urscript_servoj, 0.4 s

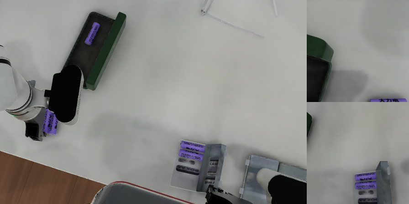R joints -17 99 -139 -122 -159 -54 222, 180 -79 59, 32 46 -83, 6 -88 -46, 9. L joints -34 -70 156 99 119 55 -160, 227 285 19, 0 0 -100, -99 -17 0, 49. Camera 96 16 1017, 22 6 -97, 28 -96 0
servoj([-0.2923, 1.7301, -2.4232, -2.1343, -2.7663, -0.9388, 3.8787]) # right
rq_move(217) # right
servoj([-0.5973, -1.2234, 2.7308, 1.7338, 2.0760, 0.9536, -2.7854]) # left
rq_move(44) # left

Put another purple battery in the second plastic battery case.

rq_move(241) # right
servoj([-0.6282, -1.1732, 2.6937, 1.8284, 2.0359, 1.0181, -2.8590]) # left
rq_move(87) # left
